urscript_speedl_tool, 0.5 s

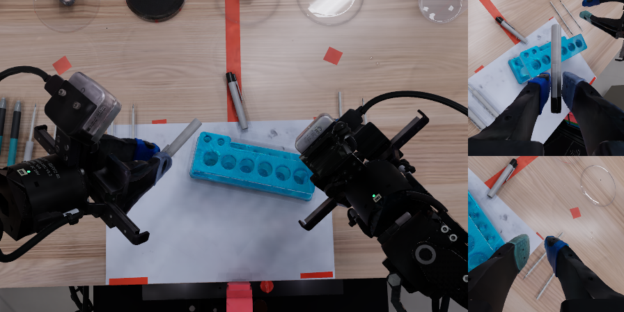R 109 592 108, -30 70 65, 68 -32 65, 14. L -70 511 66, 69 64 32, 67 -42 -61, 10. Camera 698, 0 99 13, 100 0 0

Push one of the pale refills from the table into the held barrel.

speedl(in_tool([-0.053, 0.018, 0.032, -0.12, -0.31, 0.68]), a=5) # right
rq_move(218) # right
speedl(in_tool([0.000, 0.000, 0.000, 0.00, 0.00, 0.00]), a=5) # left
rq_move(255) # left
